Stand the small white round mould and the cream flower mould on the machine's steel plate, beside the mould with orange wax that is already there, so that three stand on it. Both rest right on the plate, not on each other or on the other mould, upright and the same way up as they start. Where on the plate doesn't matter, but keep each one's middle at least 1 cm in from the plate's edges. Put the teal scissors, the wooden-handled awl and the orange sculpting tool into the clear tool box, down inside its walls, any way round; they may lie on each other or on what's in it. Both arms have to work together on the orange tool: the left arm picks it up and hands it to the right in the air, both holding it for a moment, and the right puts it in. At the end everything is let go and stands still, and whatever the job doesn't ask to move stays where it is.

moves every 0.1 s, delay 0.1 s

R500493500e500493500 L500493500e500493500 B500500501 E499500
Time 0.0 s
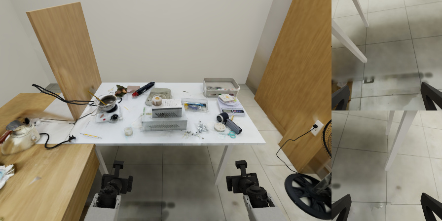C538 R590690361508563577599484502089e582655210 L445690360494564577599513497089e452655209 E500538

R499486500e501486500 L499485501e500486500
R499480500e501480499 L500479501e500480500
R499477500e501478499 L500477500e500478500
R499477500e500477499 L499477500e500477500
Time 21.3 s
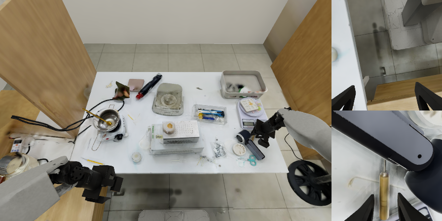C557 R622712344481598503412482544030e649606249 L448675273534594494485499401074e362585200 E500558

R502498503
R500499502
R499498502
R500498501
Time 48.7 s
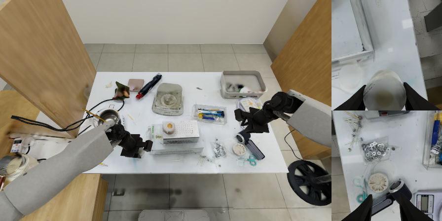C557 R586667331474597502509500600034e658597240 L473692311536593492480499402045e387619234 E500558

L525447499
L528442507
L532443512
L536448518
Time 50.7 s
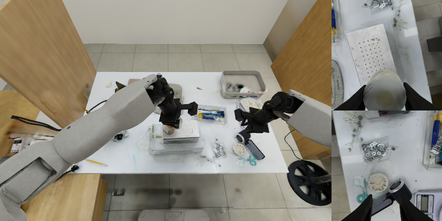C557 R586667331474597502509500600034e658597240 L513654332536593492481499402045e410619269 E500558

L504502505
L503500504
L502498503
L501497502
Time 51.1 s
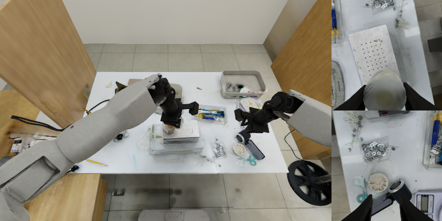C557 R586667331474597502509500600034e658597240 L514655333536593492481499402045e412620269 E500558

L501497502
L500497502
L500498502
L500498502
L501497501
L500498501
L500498502
L500498502
L500498502
L500498502
L506505500
L512511498
L517520496
L517523494
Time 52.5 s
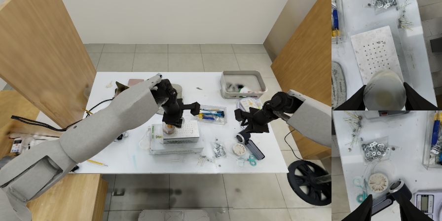C557 R586667331474597502509500600034e658597240 L517658334536593493481500402045e414621269 E500558

L511518495
L505515497
L502514500
L500511501
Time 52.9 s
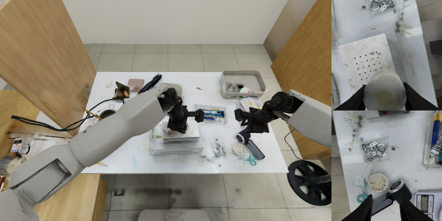C557 R586667331474597502509500600034e658597240 L520666332536593492480500402045e417624267 E500558

L501509499
L501509499e506507493
L501508500e506507493
L502508499
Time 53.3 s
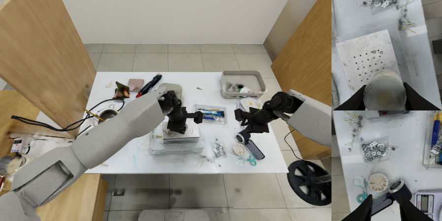C557 R586667331474597502509500600034e658597240 L520670333536593493481501402045e418626266 E500558

L502506498
L501505499
L501504500
L501505500
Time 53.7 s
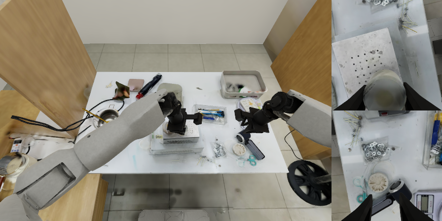C557 R586667331474597502509500600034e658597240 L520672332536593493480500402045e419627265 E500558

L501503500500500499520
L501501500500500499520
L501500499499500500515
hold
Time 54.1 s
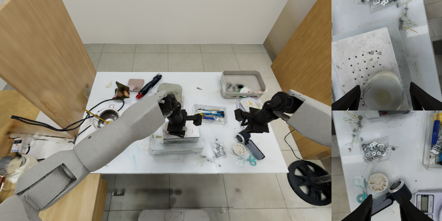C557 R586667331474597502509500600034e658597240 L520673332536593492480500402063e419628264 E500558

hold
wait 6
L498485500
L496472500
L486459498
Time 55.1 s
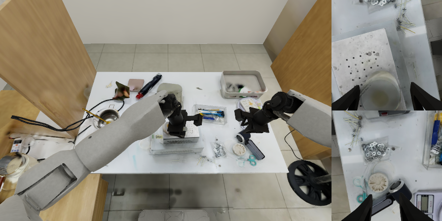C557 R586667331474597502509500600034e658597240 L521670330536593490480497402063e417626264 E500558

L475452498503500499500
L465473492
L463497486
L464510481501500500500
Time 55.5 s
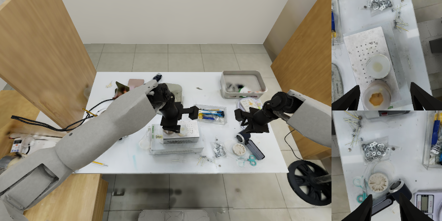C557 R586667331474597502509500600034e658597240 L510656329538592495481503402063e409622263 E500558

L478512482
L477509483499500500494
L473506485501500499494
L468506482
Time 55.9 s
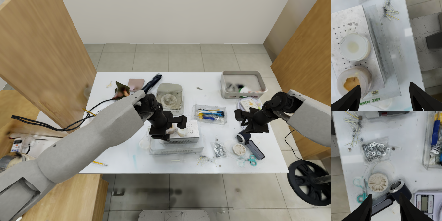C557 R586667331474597502509500600034e658597240 L502660322539592494479503402057e400621254 E500558

L474509485
L475510485500500500500
L475507483
L469508478500501499500
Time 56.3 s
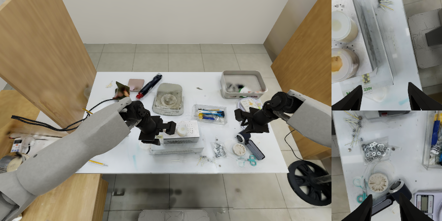C557 R586667331474597502509500600034e658597240 L493662317541591495479505402057e392619245 E500558

L473510485
L475508486500500500495
L475507484501501499495
L469507480501501499500
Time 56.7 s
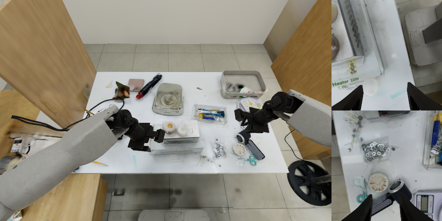C557 R586667331474597502509500600034e658597240 L484665311542591496478506403052e384614237 E500558

L474509484
L476508484500500500500
L475506484
L468507480501501499500
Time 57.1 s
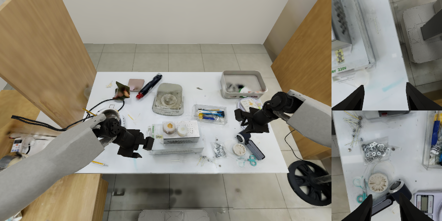C557 R586667331474597502509500600034e658597240 L474668306543590497478507403052e377608229 E500558

L473510483
L475508484500500501494
L475506484501501499494
L467507481
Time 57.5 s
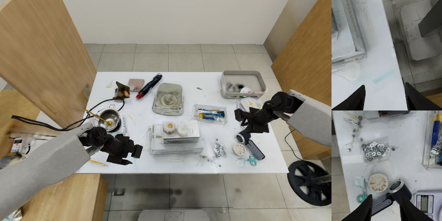C557 R586667331474597502509500600034e658597240 L465671300544590498477509403046e370601222 E500558

L472509484e487479484
L475508487e489480486
L475507487501500498500
L466510483
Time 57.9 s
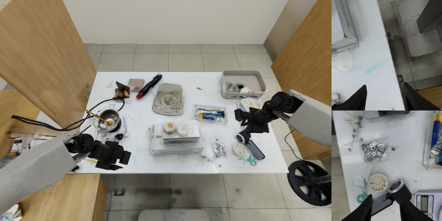C557 R586667331474597502509500600034e658597240 L455673295546589499477510403046e365592216 E500558

L470509486
L472507492500501501494
L472506495502501499494
L464508493501501499500
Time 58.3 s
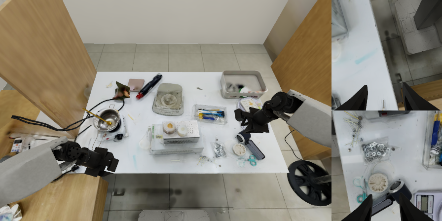C557 R586667331474597502509500600034e658597240 L445677292547588499476511403040e361582213 E500558

L470508493
L473506499500500501500
L472506504502500499500
L464509505501500499500
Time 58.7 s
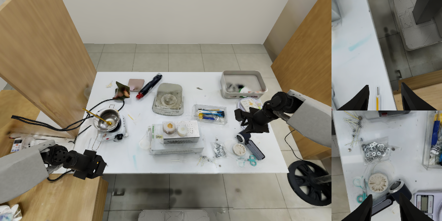C557 R586667331474597502509500600034e658597240 L434680291547588499476512404040e359575212 E500558

L471507502
L476505508501500500494
L476505513501501498494
L467509518
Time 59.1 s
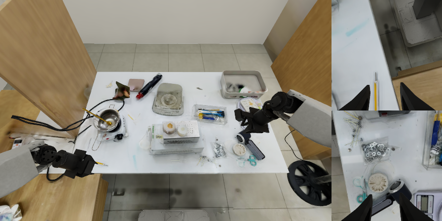C557 R586667331474597502509500600034e658597240 L421684293547588499475512404034e358574212 E500558

L478505513
L482502516502500499500
L479503518502501498500
L473506520
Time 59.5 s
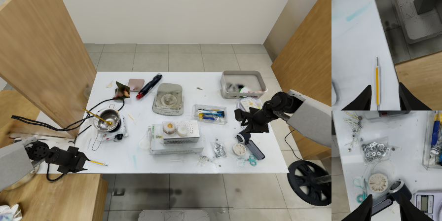C557 R586667331474597502509500600034e658597240 L412687298548588499475513404034e359577213 E500558

L479504516502500500500
L492506512
L498510508
L502512507
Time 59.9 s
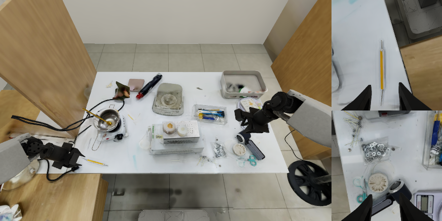C557 R586667331474597502509500600034e658597240 L406690302548588501475514404034e361581214 E500558

L502510506
L501507505
L500506504
L500505504
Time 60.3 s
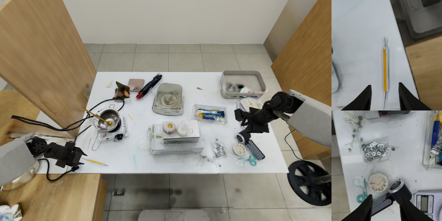C557 R586667331474597502509500600034e658597240 L406694304548588501475515404034e363587214 E500558

L500505504
L500505504
L500504502
hold
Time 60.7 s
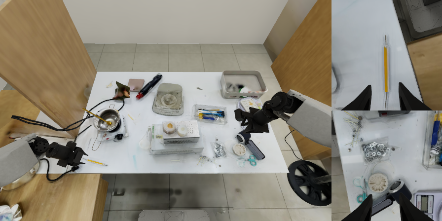C557 R586667331474597502509500600034e658597240 L406696305548588501475515404034e364589215 E500558

hold
L500498501
L500498501
L500498501
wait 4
L506506499
L512513499501500499500
L519520499
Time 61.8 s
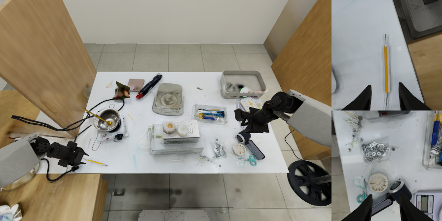C557 R586667331474597502509500600034e658597240 L407698306548588501474516405034e365592215 E500558

L520521498
L516517499
L509508502
L506506502
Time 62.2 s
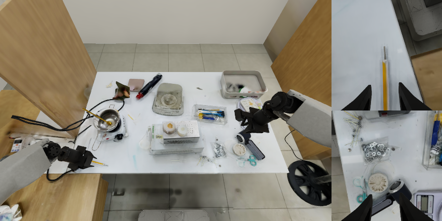C557 R586667331474597502509500600034e658597240 L414706304550587501474516405034e368598215 E500558

L504506502
L504507502
L506507501
L505505500
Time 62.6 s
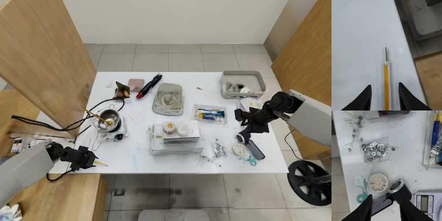C557 R586667331474597502509500600034e658597240 L415708305549587501475516405034e369600215 E500558

L504504501
L503505502
L504506502
L504504501
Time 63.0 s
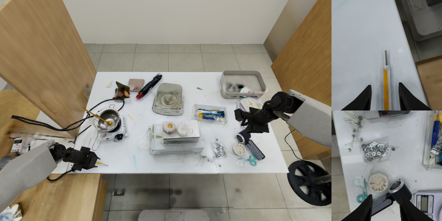C557 R586667331474597502509500600034e658597240 L416710305549587501475516405034e371602216 E500558

L502501500
hold
L499499501
hold
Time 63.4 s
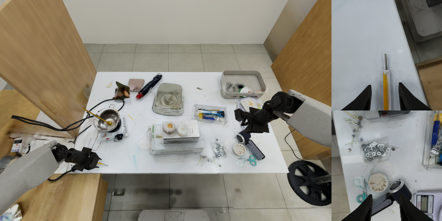C557 R586667331474597502509500600034e658597240 L417711305549587501475516404034e371603216 E500558

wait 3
L500500501
L500501501
L500502501
L502503501
L502503501
L502503500
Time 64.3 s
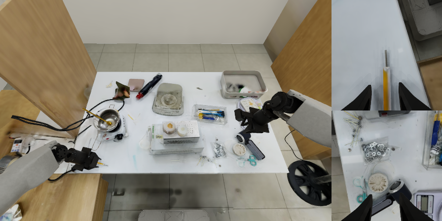C557 R586667331474597502509500600034e658597240 L416713305548587502475515404034e372604216 E500558

L502501500500500499466
L502500500500500500466
L502499500500500500481
L502499500500500500495
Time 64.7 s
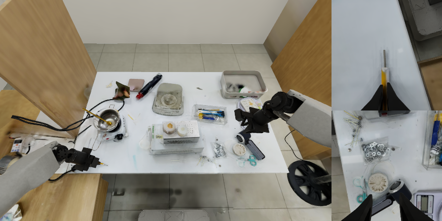C557 R586667331474597502509500600034e658597240 L416713305549587502475515404005e372604216 E500558

L501499500500500500495
L502499500500500500495
L500492500
L499485500
L491474495
L481466491
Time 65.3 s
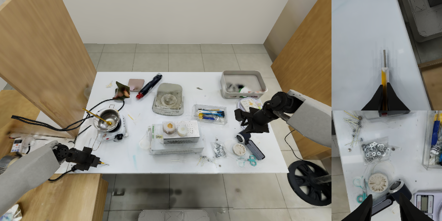C557 R586667331474597502509500600034e658597240 L417709305550587502476516404005e370600215 E500558

L471463485
L469464482
L480479486
L491493491
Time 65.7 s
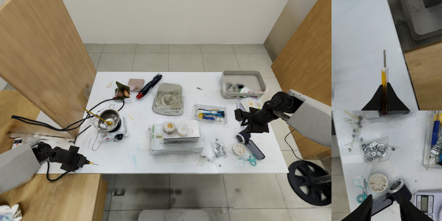C557 R586667331474597502509500600034e658597240 L406696301548588502476516404005e363588213 E500558

L502500497
L506500497
L504500497
L502500497
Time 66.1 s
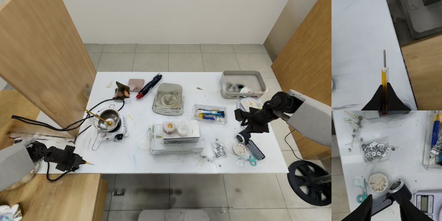C557 R586667331474597502509500600034e658597240 L406695301548588503476516404005e362585213 E500558

L502500497
L502500497
L502500497
L502500497
L501500498
hold
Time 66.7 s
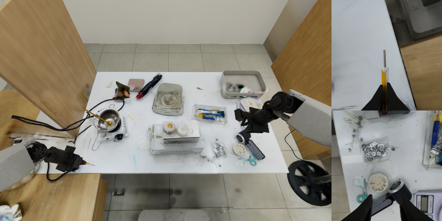C557 R586667331474597502509500600034e658597240 L406696301548588502476516404005e362585213 E500558

hold
hold
R493498495500502504500 L509493496498497496495
R487498491499504508500 L519486493496495492495
R482499484498506510500 L526481489495492489495
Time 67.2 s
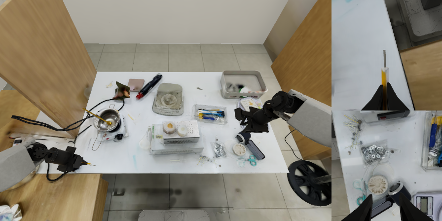C557 R584665331469595503511500599034e658597238 L412694299554584502480515403005e361584212 E500558

R480502481497507511500 L525479489495491489495
R483502482497506509500 L519482491496493492495
R483502483497506509500 L521483492495493492495
R480499483497508511500 L526481493495491489495
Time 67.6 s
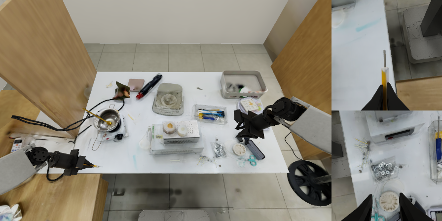C557 R576665325456590504520505598034e659599233 L421687295565576503493510401005e360580211 E500558

R484500485497506509500 L522484495496493491495
R483503482497505510500 L521487494495493491495
R478501482497507512500 L526484496495491489495
R482500484498505509500 L521486496496493491495
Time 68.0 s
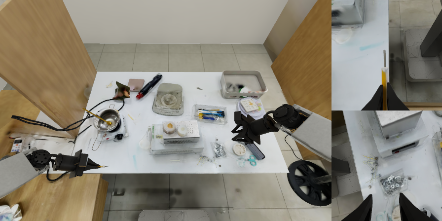C557 R570664321443582508529511595034e659601227 L432681294576564508507503400005e360579210 E500558

R479502481497505510500 L522487496496494491495
R476500482497508513500 L526485498494491489495
R482500485498505509500 L521488500496492491495
R480503481497505509500 L524488498496493491495
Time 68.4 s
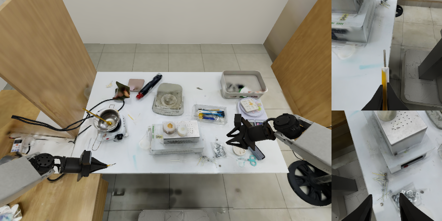C557 R563664315434574511535518592034e658603221 L442676292583554512517495402005e360579208 E500558

R477499482497508512500 L529487500495491488495
R481497487498505510500 L523489500496493491495
R480503481497505510500 L525490500496493490495
R477500482497508513500 L529488501494491488495
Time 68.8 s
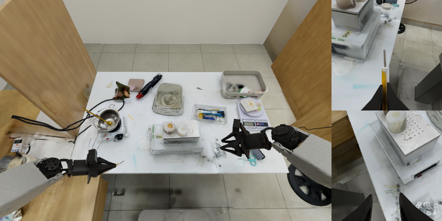C557 R556664310425565515539526588034e656607214 L451672292588543518526487404005e361583207 E500558

R482498486498506510500 L522490502495493491496
R480502481497505510500 L526490501496493490495
R477499483498507512500 L530489503495490488495
R482497487498505509500 L522492502496493491495
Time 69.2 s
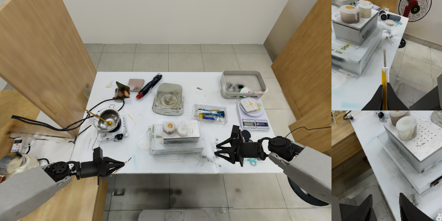C557 R549662306418552522544533584034e653610207 L460668294591531527535476410005e364589204 E500558

R480500482497505510500 L526491501495494490496e512522488
R477498483497508513500 L530489504494491487495e515527486
R482497488498506510500 L522492503496492490495
R479501482497505510500 L528492499496493490495
